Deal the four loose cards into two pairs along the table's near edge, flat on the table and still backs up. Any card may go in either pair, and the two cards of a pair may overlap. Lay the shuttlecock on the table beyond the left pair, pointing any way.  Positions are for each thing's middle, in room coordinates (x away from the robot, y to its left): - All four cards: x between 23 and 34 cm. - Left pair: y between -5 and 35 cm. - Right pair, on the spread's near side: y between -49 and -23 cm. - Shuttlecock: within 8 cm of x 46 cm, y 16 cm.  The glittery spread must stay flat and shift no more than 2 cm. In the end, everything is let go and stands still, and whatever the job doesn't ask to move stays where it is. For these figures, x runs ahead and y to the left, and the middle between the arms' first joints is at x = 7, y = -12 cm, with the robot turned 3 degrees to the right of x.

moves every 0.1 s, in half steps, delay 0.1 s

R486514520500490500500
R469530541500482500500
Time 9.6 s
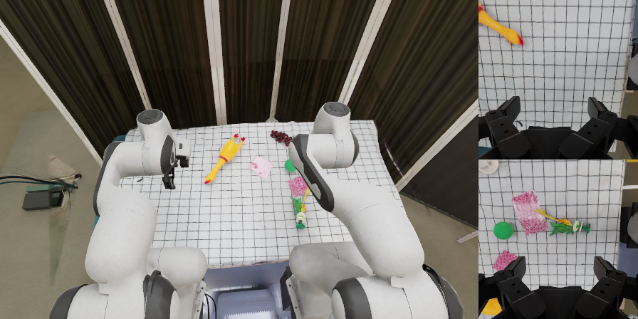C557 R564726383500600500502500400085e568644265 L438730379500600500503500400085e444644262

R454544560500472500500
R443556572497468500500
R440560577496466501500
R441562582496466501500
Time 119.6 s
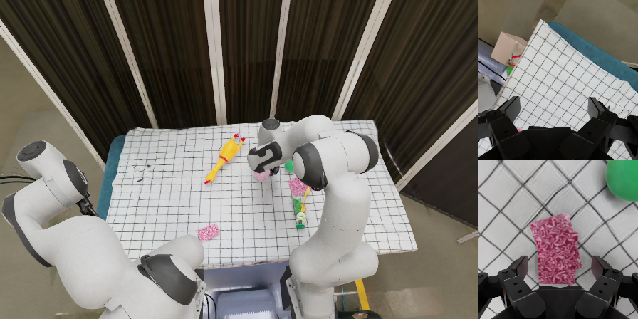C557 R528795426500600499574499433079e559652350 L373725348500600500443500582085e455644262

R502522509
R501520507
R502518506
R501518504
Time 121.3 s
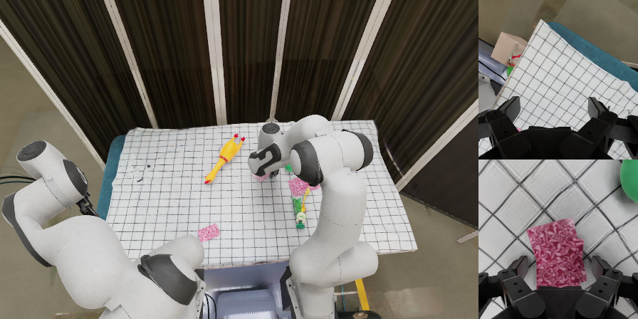C557 R529801427500600500575500434079e558655354 L373725348500600500443501582085e455644262

hold
hold
hold
R501500499500500500494
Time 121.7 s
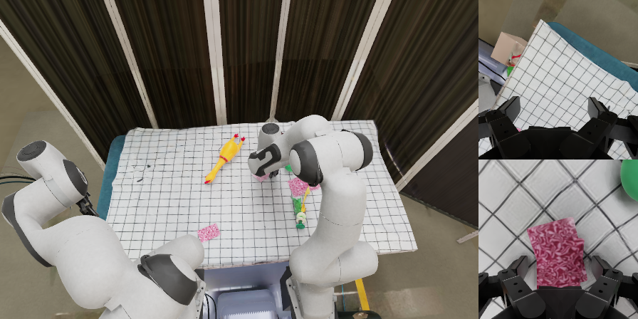C557 R529801427500600500575500434079e558655354 L373725348500600500443501582085e455644262

R501500499500500500494
R501500499500500500490
R501500499500500500494
R499500499500500500490
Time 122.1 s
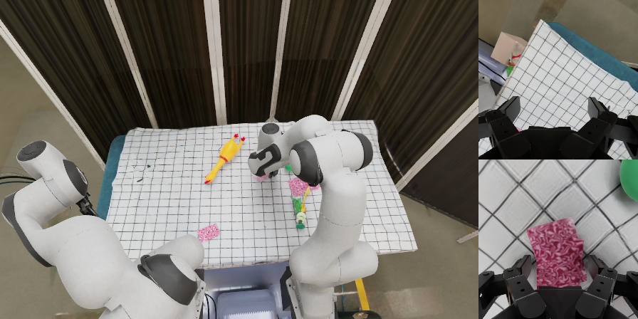C557 R529801427500600500575500434069e558655354 L373725348500600500443501582085e455644262

R500500497500498500494
hold
R500504494
R500504494
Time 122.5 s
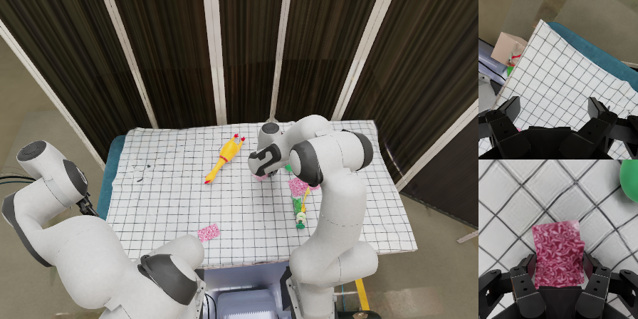C557 R529801428500600501575501434061e558655354 L373725348500600500443501582085e455644262

R502504496
R502504496
R502504496
R502504496
R502504496
R502504496
R502504496
R502504496497500500494
R502504496497500500494
R502504496497500500488
R500504494497500500493
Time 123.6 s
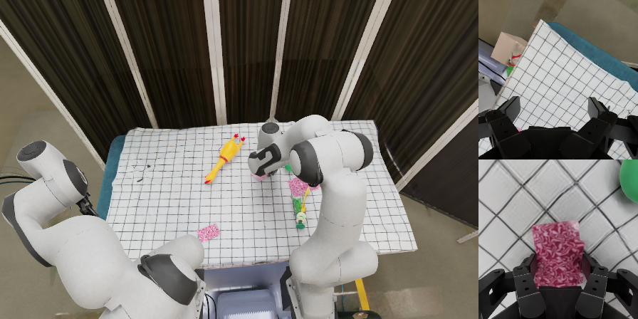C557 R528801428500600501575501434056e558655354 L373725348500600500443501582085e455644262

R502506493497500500488
R502506493497500500488
R502498493497500500480
R502490493497500500480
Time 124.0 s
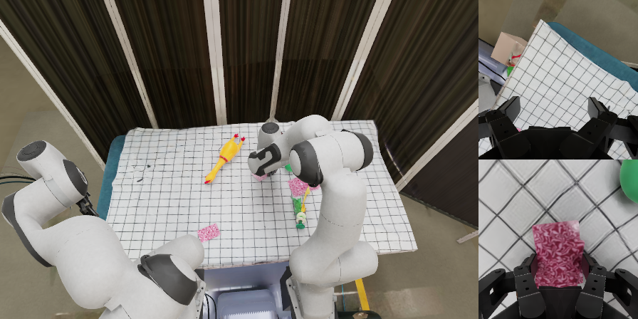C557 R528800428500600501575501434055e558655353 L373725348500600500443501582085e455644262

R502478493497500500480
R502466493
R502466493
R502466493
R502470490
